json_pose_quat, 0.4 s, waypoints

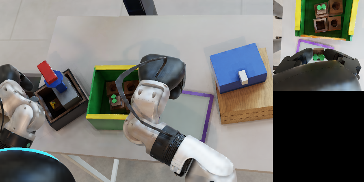R 342 -22 100, -4 26 -97, 100 10 -2, 21, tips -20 74 128, -21 101 123, -51 43 53. L 326 261 106, 15 -22 -96, 78 62 -2, 26, tips 20 64 126, 15 91 124, 47 33 51. Camera 1 -199 854, 40 25 -88, 12 -97 -23
{"right": {"position": [0.342, -0.022, 0.100], "rotation": [0.103, -0.667, -0.733, -0.081], "gripper": 0.021, "thumb": [-0.020, 0.074, 0.128], "index": [-0.021, 0.101, 0.123], "middle": [-0.051, 0.043, 0.053]}, "left": {"position": [0.326, 0.261, 0.106], "rotation": [0.114, 0.430, 0.893, -0.067], "gripper": 0.026, "thumb": [0.020, 0.064, 0.126], "index": [0.015, 0.091, 0.124], "middle": [0.047, 0.033, 0.051]}}

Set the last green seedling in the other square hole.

{"right": {"position": [0.341, -0.006, 0.109], "rotation": [0.117, -0.631, -0.764, -0.067], "gripper": 0.018, "index": [-0.021, 0.102, 0.123]}, "left": {"position": [0.325, 0.261, 0.106], "rotation": [0.114, 0.430, 0.893, -0.066], "gripper": 0.032, "index": [0.015, 0.092, 0.124]}}
